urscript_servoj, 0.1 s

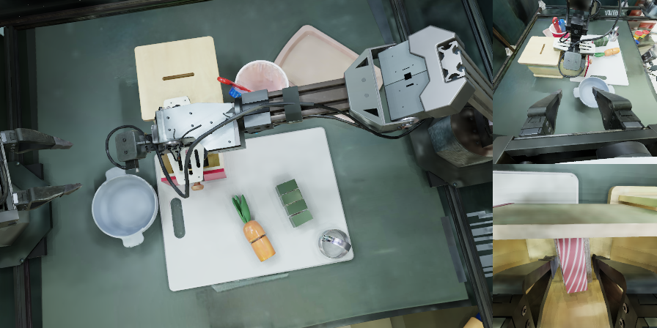R joints -5 45 -32 -8 77 -2, 67 66 31, 13 -1 -99, 99 0 13, 39. L joints 3 -68 70 8 33 -9, 33 255 164, 12 -80 -59, -99 -15 0, 63. Camera -124 -1 705, 20 -4 -98, -17 -99 0
servoj([-0.0850, 0.7781, -0.5589, -0.1431, 1.3431, -0.0266]) # right
rq_move(98) # right
servoj([0.0604, -1.1782, 1.2254, 0.1454, 0.5793, -0.1626]) # left
rq_move(0) # left

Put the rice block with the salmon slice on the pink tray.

servoj([-0.0795, 0.7690, -0.5760, -0.1422, 1.3657, -0.0251]) # right
rq_move(125) # right
